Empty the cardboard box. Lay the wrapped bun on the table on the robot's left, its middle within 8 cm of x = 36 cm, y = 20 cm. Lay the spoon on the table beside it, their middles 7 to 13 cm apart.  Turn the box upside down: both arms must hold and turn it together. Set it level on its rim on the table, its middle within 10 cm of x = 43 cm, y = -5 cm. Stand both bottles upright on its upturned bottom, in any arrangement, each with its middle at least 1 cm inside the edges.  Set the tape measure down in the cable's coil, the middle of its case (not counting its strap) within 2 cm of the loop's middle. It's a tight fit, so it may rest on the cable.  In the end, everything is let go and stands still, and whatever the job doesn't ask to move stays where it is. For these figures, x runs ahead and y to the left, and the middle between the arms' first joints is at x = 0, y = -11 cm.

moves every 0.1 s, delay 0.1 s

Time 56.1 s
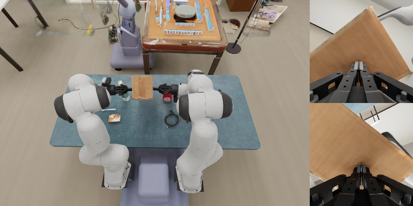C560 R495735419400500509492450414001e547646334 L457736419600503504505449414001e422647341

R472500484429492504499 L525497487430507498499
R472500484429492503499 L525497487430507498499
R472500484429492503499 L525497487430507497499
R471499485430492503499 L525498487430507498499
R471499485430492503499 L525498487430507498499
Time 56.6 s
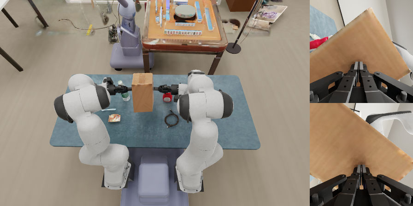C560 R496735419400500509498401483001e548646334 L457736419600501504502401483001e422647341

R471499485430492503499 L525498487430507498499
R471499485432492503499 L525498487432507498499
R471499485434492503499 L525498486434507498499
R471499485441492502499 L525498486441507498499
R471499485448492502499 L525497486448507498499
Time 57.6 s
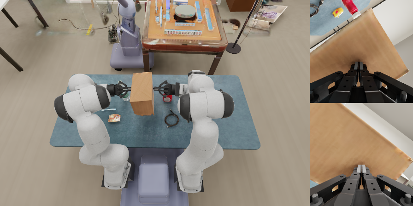C560 R496735419400500508507447585001e549646335 L457736418600500504496447585001e422647341

R471499485496492499499 L525497487496507499499
R471499485496492499499 L525497487496507499499
R471500485496492499499 L525497486496507499499
R472514484496495494499 L525512486496504503499
R474528484496498490499 L526526485497502508499
R475542483497501485499 L526539484497499512499
R477548480498502484499 L528545482499498514499
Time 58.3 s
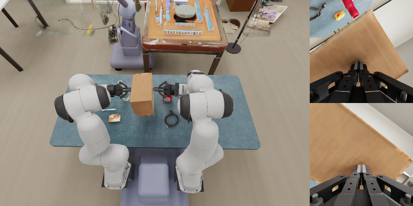C560 R495739419401505510506448585001e548646335 L456740419600504507497448585001e422647341

R478549479499503484499 L529546480500497515499
R479547480499504484499 L529544481500496515499
R479545482499506484499 L529541482500494514499
R479544483500506485499 L529538482501493513499
R479543482500506485499 L529536482501493513499
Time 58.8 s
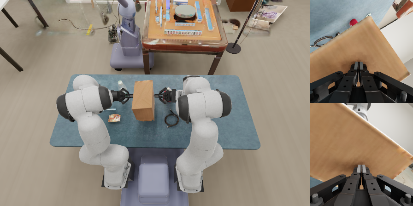C560 R497758418405525520503447585001e546646334 L457760418595525516500447585001e425647341

R479543482500505485499 L530536481501493513499
R478529483499502490499 L529521482500497508499
R477527483499502491499 L529519482500498507499
R477525485499502492499 L529516483500498506499
R476526486499502492499 L528517484500497507499
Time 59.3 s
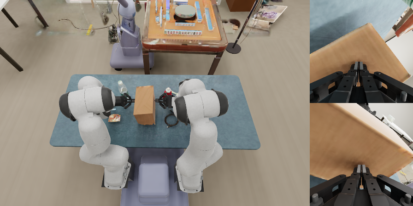C560 R498772416414540530504445584001e543647334 L457774416588540526500446584001e427647341

R476519485499500494499 L528510484500499504499
R476516486499499495499 L528508483500500503499
R475513487499498496499 L528506484499501502499
R475511487499499497499 L528507485499501502499
R475510488498498498499 L528506486499501502499
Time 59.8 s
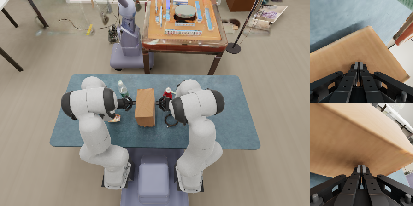C560 R499780415420548535503444583001e541648336 L458781416582547532499445583001e429647341

R475508487498498498499 L528506486
R475507488499498498499 L527506486499501501499
R474506489499498498499 L527507486
R474506488 L527507485498502501499
R474504488498497499499 L527505485498503500499
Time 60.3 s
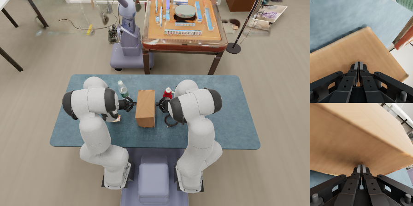C560 R499785415423552538503444583001e539649337 L458784416579550535499444583001e430647342

R474501488498497500499 L527502486498503500499
R474499489498497501499 L527500486498504499499
R475499489499496501499 L528499486498504498499
R475499489499496500499 L528499486498504498499
R475499489498496501499 L528499486498504498499
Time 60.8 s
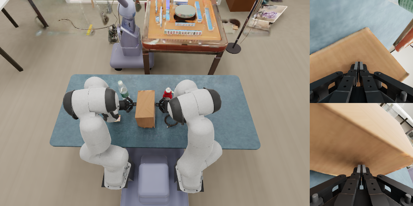C560 R499785415423552538503444583001e539649337 L458785416578551536499444583001e431647342

R475499489498497501499 L528499486498504498499
R475499489498497501499 L528499486498504498499
R486499489498497501499 L517499486498504498499
R497499488498496501499 L506499486498504498499
R507499488498496501499 L496499487498504498499
R517499488498496501499 L486499487498504498499
R518492489498497501499 L484492488498503498499
R517484490 L484485491
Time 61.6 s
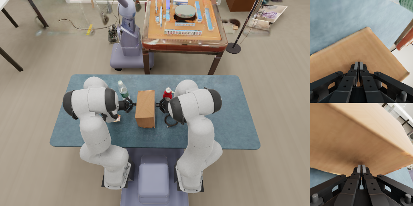C560 R502786414423552536501444583001e540648336 L456785414579551534501444583001e430646341

R513470490499496499499 L487470495497501502499
R509457489500493497499 L489455498495501505499
R507452489501488492499 L489444502493500512499
R507452490502485488499 L488439505491499517499
R506455490503483485499 L490438507490498521499
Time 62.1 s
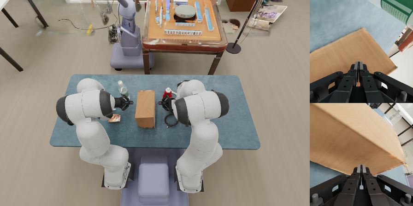C560 R505775414422556528488442580001e545645330 L450774416575559529507449586001e427642331

R505459491504482484499 L493440508490498523499
R503463492504482483499 L493444509490497525499
R502465494504482482499 L491447510491497525499
R501466495505482481499 L489449512491496525499
R501466497506482481499 L486450513491496526499
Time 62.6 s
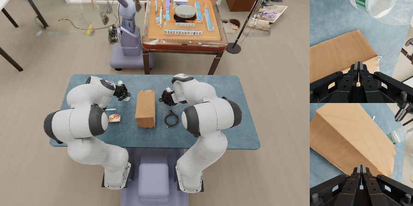C560 R506763412427567514460442571001e551640319 L448756420557580520519463591001e426638313

R502466498506482481499 L481456519491496526514
R503466498506482481499 L478462523491496526512
R505469502507482482499 L474471530490496525536
R506472504507482482499 L471480537490496525527
R505480503504488487499 L477490531492496519525
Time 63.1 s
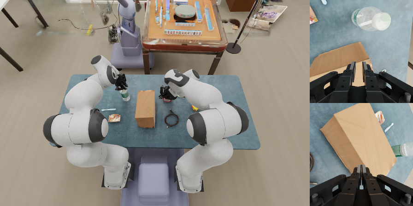C560 R506751412443582502429449549001e554638311 L442739428527596510528483595022e427638311

R509487508504488487514 L477494534493496519540
R513492514504486486512 L476495536492496520539
R517495520505483484521 L477494533493497518530
R519497527505481482512 L481492530495497515521
R520500530505480482521 L486493522497497510511
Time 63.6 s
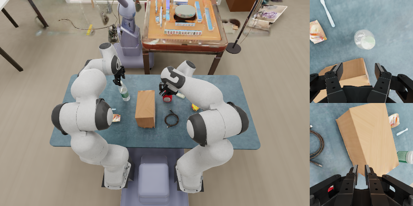C560 R509747415455589498415458532018e553638312 L436738437509600501529496596063e429639321

R521502532506479482512 L489494513499497507500
R521502533506479482521 L491495507500497505500
R521502533506479481514 L491494504500497504500
R520500533506480482522 L492494502501497504500
R518499530505481484515 L492494502501497504500
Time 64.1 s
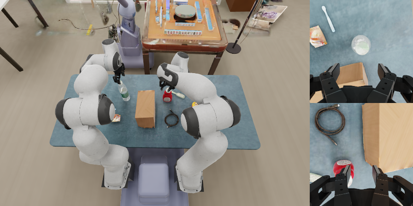C560 R516748425476597496403476505045e549640319 L435738441504600499529500596070e430641327

R515499525504485487508 L494495502501498503500
R513498522504487488513 L497496500
R512498519504489490513 L499497499
R510497516503490491513
R509497514503492492505
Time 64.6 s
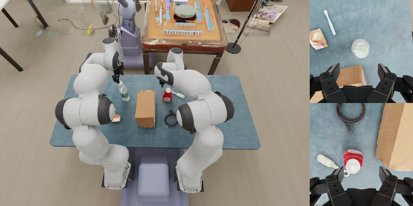C560 R520748433490599497401490487067e546642325 L433737442501600499526500596070e430641327

R509497513503493493500
R508497513503493493500
R508497513503493493500
R507496511503494494500
R505496509502496495500
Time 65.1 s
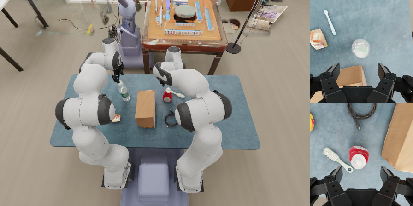C560 R522749436497600499403497478069e545643327 L433736442501600499526500596070e430641327

R503496507502498497500
R503496505502499497500
R502497504501499497500
R502497504501499497500
R502497503
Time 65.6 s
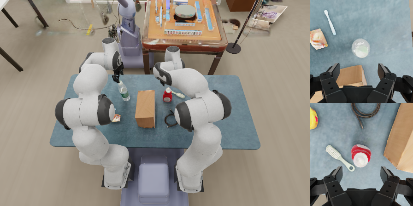C560 R523748437499600500403499475069e544643327 L433736442501600500526500596070e430641327

R502498503
R502499501
hold
hold
hold
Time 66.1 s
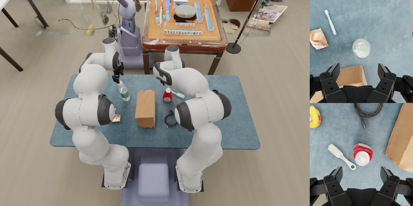C560 R524748438501600500403501475069e544644328 L433736441501600499526500596070e430641326

hold
hold
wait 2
R500510500 L497507504
R500521499 L493514506
R500533499 L491523509
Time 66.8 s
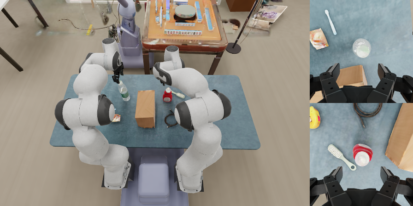C560 R524748438501600500403501475069e544644328 L433737441501600499526500596070e430641327

R499540500 L489529511
R499540500 L489531512
R498535500502500502500 L491528512
R498527500503500503500 L493522511
R497520501503500504500 L495519510
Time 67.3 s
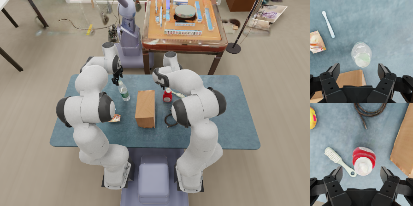C560 R524761437504600498403503475069e542646333 L430745442501600499526501597070e430642330

R497515500503500504500 L497517508
R497512500503500504500 L498516507
R497511500502500503500 L498515507
R497511500502499503500 L498515507
R497511500502499503500 L498514507
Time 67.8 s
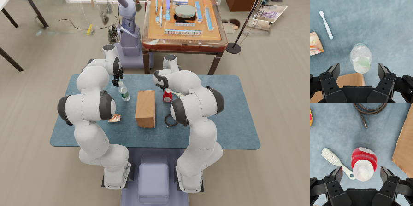C560 R524766437504600498403503476069e541648335 L429749443501600499526501597070e430643332

R497512501503499504500 L498515507
R497509501503500504500 L498512507
R498507500502499504500 L498509507
R498504500502499503460 L498506507500500499460
R498502500502499503460 L498505506501500499460
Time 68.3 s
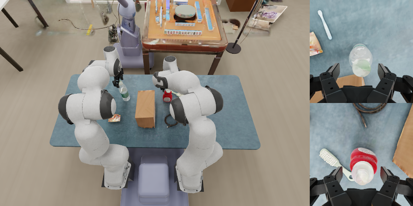C560 R524769437503600498403503476066e540648336 L429752443500600499526501596067e430643334

R498502501503499503460 L498504506500500499460
R498502501503499503460 L500503505500500499460
R499502499502499503460 L501501504500500499460
R500501498501499502462 L502499504500500499462
R500501498501499501463 L502499503500500499468
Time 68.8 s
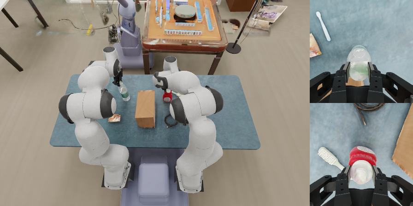C560 R523769438502600500403501476037e540648336 L428754444500600500527500596032e430643335

R499501498500500501463 L502499502500500499468
R499501498 L502499501500500499468
R499501498 L502499501
R499501498 L502499501
R499501498
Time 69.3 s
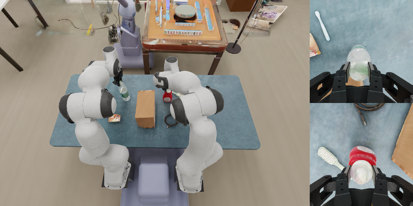C560 R524769438500600501403501475037e541648335 L429754444501600500527500596032e430644335

R499501498
R499501499
R499501499
R499501499
R499501499
R499501499
R499501499
R499501499
R499501499
R499493498
R499486498
R497467497
R496448495
R493428493
R492414492
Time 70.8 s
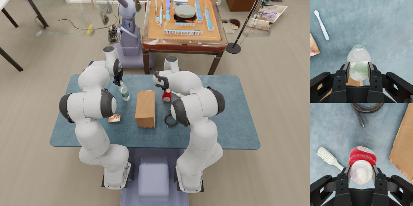C560 R522765437499600500403499475037e542647333 L429754445502600500527500596032e430644335

R496430495
R497430493501501497490
R497430492500501496490
R495426490500502495490
R493420489500502496490
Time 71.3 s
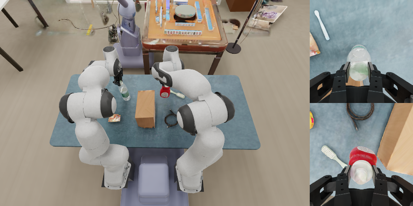C560 R518742433497600500404497473037e546642322 L429754445502600500527500596032e430644335

R487430483501502496490
R484443478501503496490
R487459479501503495490
R484473475500503495490
R482482472500503495490
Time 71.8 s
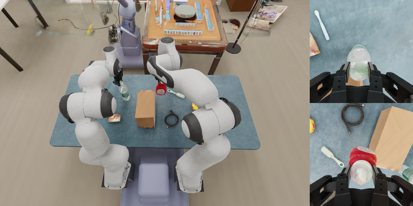C560 R509723426496600500404496473037e549639314 L429754445502600500527500596032e430644335

R479487468500503495490
R478488465501503495490
R477488463501503495490
R478486463502503496490
R479486464502503496490
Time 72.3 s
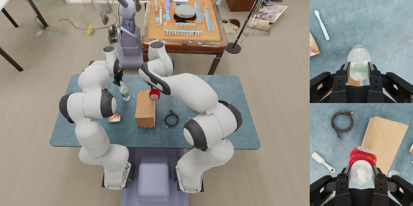C560 R497723415497600498404497473037e550638309 L429754445502600500527500596032e430644335

R479486465502503496490
R479486466503503496490
R478490467503503497490
R478492469503503497490
R481494473503503497490
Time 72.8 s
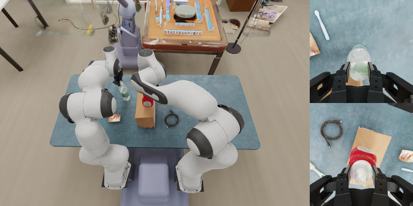C560 R484723400498600498404498473037e551637303 L429754445502600500527500596032e430644335

R488500482503503498490
R493504490503503498490
R498507497503504499490
R500506500503504499490
R500502502504503499490
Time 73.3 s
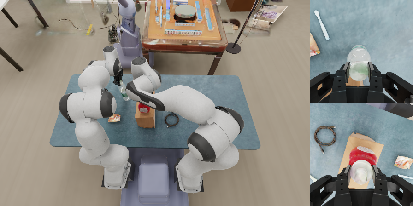C560 R479728392500600497404499473037e550637301 L429754445502600500527500596032e430644335

R500500503503503499490e497500495
R500499504503503499490e496500495
R501498506503503500490
R501499508503503500490
R502500508503503500490
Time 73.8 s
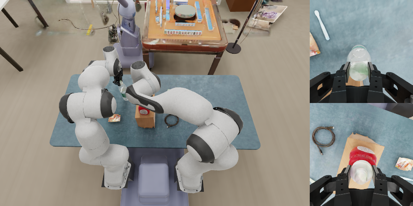C560 R478731391501600498404500473037e549637301 L429753445502600500527500596032e430644335

R502500508502503500490
R503500507502503500490
R503500507502503500490
R503500507502503500490
R503500507502503500533
R503500507502503500533
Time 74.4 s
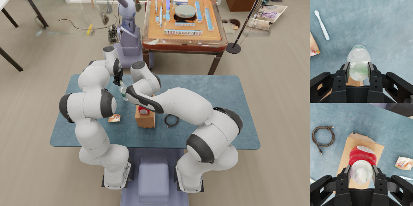C560 R478731391500600499404500473037e549637301 L429753445502600500527500596032e430644335

R503500507502503500533
R503499506502503499525
R502496505502502499516
R501495504501501499508
R500495503
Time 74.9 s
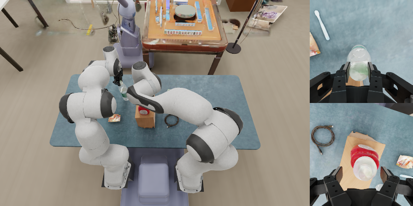C560 R479733392500600499403499475069e549637301 L429753445502600500527500596032e430644335

R500495503
R501496503
R501497502
hold
hold
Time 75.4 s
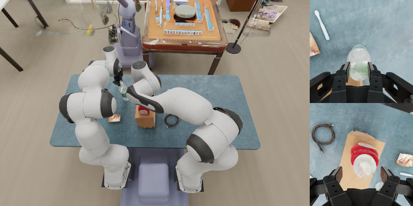C560 R478731393500600501403500475070e549637301 L429753445502600500527500596032e430644335

R501500499
R501501498
hold
hold
hold
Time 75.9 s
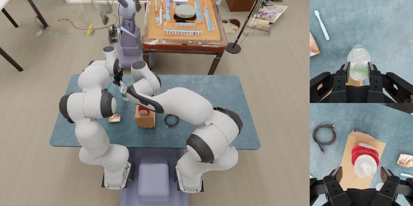C560 R479731393500600500403501475070e549637301 L429753445502600500527500596032e430644335

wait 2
R500492501
R500483500
R503469501501499500500
R506458502501497500500
R508461501501497501500
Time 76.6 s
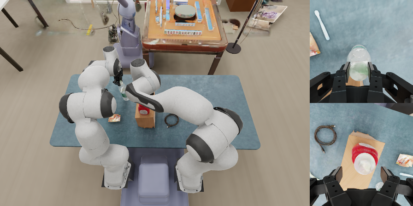C560 R478727393501600500403501475070e549637300 L429753445502600500527500596032e430644335

R521468503501491501515
R534476506500485501515
R531486505500486501512
R537492506500484501500
R540497506500481501500
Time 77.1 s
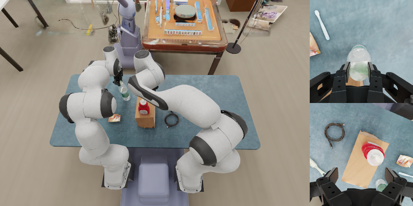C560 R486717396501600500406502466085e552637297 L429753444502600500527500596032e430644335

R539500504500481501500e509500484
R543502504500479501500e510501482 L500494500
R546502503500478502500 L500488500
R541502501500480502500 L500485500
R543501501501479502500 L502473499
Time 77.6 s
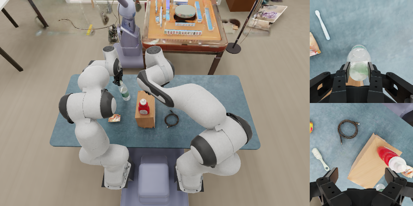C560 R500716401502600500416501446085e554637295 L429752444502600500527500596032e430643334

R544501501501478501500 L504462499
R540501500501479501500 L505460500
R538505500501480502500 L509455500
R537509500500480502500 L512454500
R536512501500479502500 L515453499
